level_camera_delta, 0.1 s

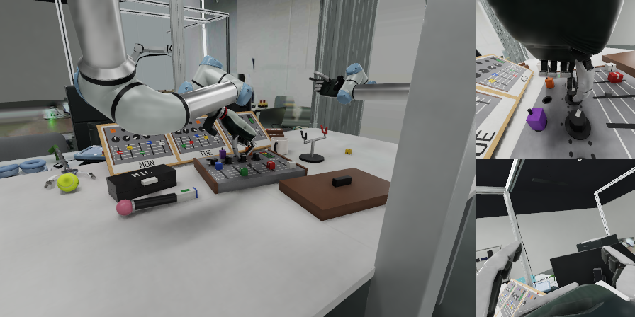R 475 3 1702, -92 -37 9, -2 27 96, 94, tips 37 78 213, 34 190 206, 11 102 144, -14 105 142, -31 108 141. L 20 335 1074, 0 100 0, 77 -1 64, 28, tips -30 97 212, -31 139 211, -14 98 148, 10 103 143, 26 109 141. Camera 398, 0 31 95, 100 0 0

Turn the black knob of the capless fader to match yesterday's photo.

Rm500500500 L499500500500512500492t500500500i500500500
